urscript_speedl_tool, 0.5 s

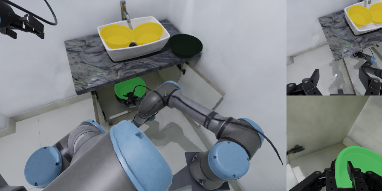R -145 1112 762, -76 41 50, 35 -40 85, 30. L -383 318 468, -3 87 49, 100 1 4, 88. Camera 1555, 2 82 58, 100 -3 0

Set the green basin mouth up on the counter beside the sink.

speedl(in_tool([-0.007, -0.002, 0.014, 0.04, -0.01, 0.08]), a=5) # right
rq_move(169) # right
speedl(in_tool([0.000, 0.000, 0.000, 0.00, 0.00, 0.00]), a=5) # left
rq_move(0) # left
